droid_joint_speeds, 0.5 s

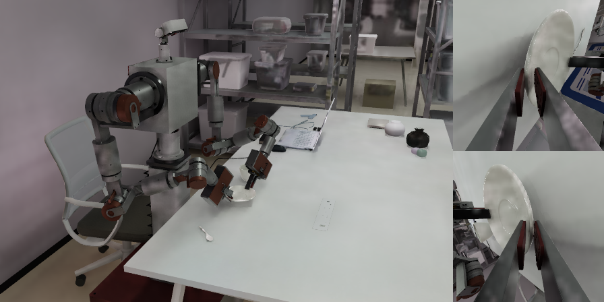R joints 93 -97 -103 -106 29 87 35, 286 -14 52, 21 63 -75, -23 -71 -67, 9. L joints -94 -96 115 -113 -40 108 -23, 331 124 50, -21 -64 -74, -24 -70 67, 11. Camera 859 -1614 889, -32 88 -34, 94 34 0

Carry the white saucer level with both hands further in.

[0.53, -0.15, -0.04, 0.56, -0.04, -0.07, 0.11, 1.00, -0.44, 0.17, -0.22, 0.55, -0.29, -0.07, 0.22, 1.00]
